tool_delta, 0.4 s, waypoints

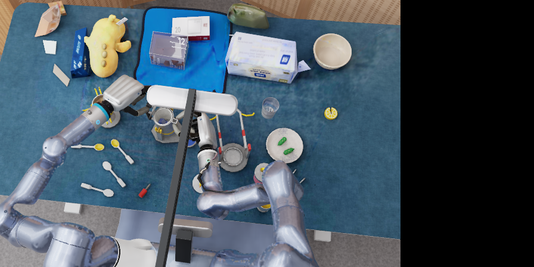R -74 1394 514, -94 -2 34, 34 15 93, 15, tips -14 103 112, -32 120 135, -27 82 75, -44 82 67, -61 88 57. L -149 1345 549, 82 50 -29, 45 -25 86, 15, tips 29 97 108, 58 118 132, 54 83 87, 90 89 99, 80 91 59. Camera 1505, 0 95 32, 100 0 0

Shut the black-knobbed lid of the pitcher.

R499500500500500500485t500500501i500500500 L490501515509534504485t500500500i500501500m500500500
